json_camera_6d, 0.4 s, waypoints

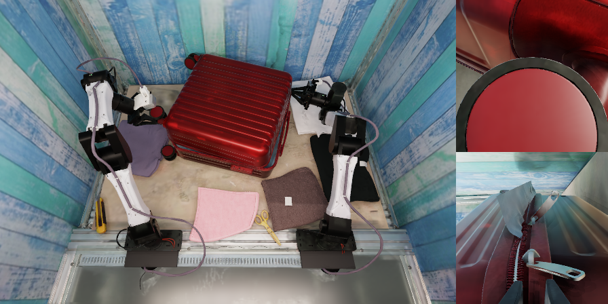R 281 -265 1100, -91 -35 22, 0 53 85, 13. L -278 -136 949, 68 23 69, 12 90 -42, 54. Camera 947, -2 -50 -87
{"right": {"position": [0.281, -0.265, 1.100], "rotation": [0.411, -0.771, 0.487, 0.001, 0.534, 0.845], "gripper": 0.013}, "left": {"position": [-0.278, -0.136, 0.949], "rotation": [0.721, -0.372, -0.585, 0.124, 0.899, -0.420], "gripper": 0.054}}

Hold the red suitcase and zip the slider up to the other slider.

{"right": {"position": [0.289, -0.276, 1.107], "rotation": [0.452, -0.762, 0.463, 0.016, 0.526, 0.850], "gripper": 0.012}, "left": {"position": [-0.278, -0.136, 0.949], "rotation": [0.721, -0.372, -0.585, 0.124, 0.899, -0.420], "gripper": 0.027}}
